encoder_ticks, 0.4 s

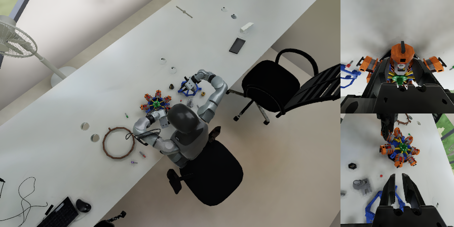R joints -55 -91 74 21 48 -52 55, 257 -212 148, 24 74 -63, 93 2 38, 13. L joints -106 36 -110 -14 28 -12 -53, 238 8 58, 23 -9 -97, 39 92 1, 44. Camera -76 196 1235, 23 -20 -95, -68 -74 -1
1421,1017,2894,2290,2592,1458,2668,13,840,2462,796,1889,2368,1910,1449,44

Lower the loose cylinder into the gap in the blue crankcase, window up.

1421,1017,2894,2290,2592,1458,2668,14,859,2452,786,1901,2386,1922,1460,0
